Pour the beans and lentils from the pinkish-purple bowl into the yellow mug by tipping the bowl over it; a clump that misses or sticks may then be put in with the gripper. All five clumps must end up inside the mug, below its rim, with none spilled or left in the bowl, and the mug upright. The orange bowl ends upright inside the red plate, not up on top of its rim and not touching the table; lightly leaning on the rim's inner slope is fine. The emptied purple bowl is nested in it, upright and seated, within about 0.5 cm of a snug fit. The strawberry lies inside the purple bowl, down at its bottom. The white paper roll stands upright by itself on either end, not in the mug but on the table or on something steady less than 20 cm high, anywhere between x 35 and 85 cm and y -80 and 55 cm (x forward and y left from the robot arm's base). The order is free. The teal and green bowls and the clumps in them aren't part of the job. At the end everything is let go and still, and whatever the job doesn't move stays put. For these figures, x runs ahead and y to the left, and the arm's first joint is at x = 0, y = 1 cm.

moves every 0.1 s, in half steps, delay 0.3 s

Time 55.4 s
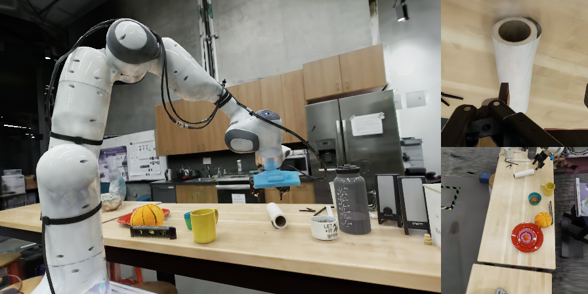C497 R542543462504584554401498511075e446422400

R526504512
R525506510
R517506507
R509506504
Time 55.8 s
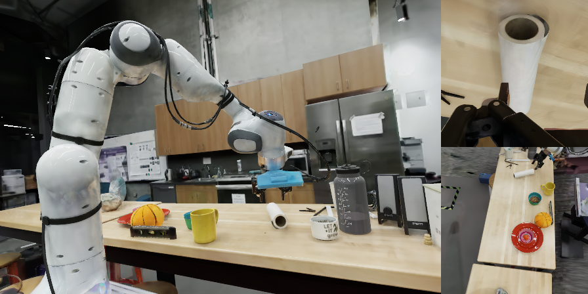C497 R544543463504584554400499510075e448423401

R503502502
hold
R498496499
R497496498
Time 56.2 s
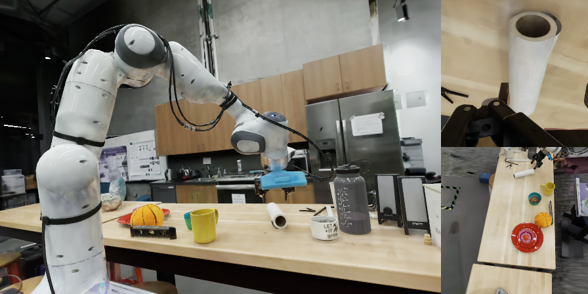C497 R547544464505584554400500509075e450425402

R497496498
R497496498
R497496498
R497496498
R497496498
R497496498
R505514504
R512532511
R516566526
R522596541500502500500
R526606546
R528606547
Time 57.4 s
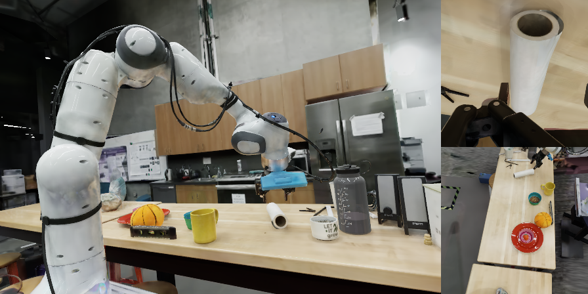C497 R547545465505583555400500509075e451426403

R528592543
R529576538495502496500
R527552527496502495500
R525534516496502495500
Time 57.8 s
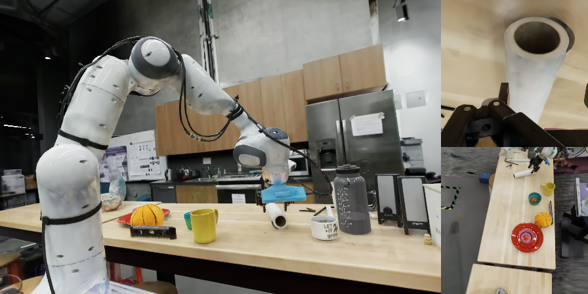C497 R547557471503583556400498509075e457431407

R521522508496502495460
R519514504496502495460
R515514503498502496460
R513516502498502496460
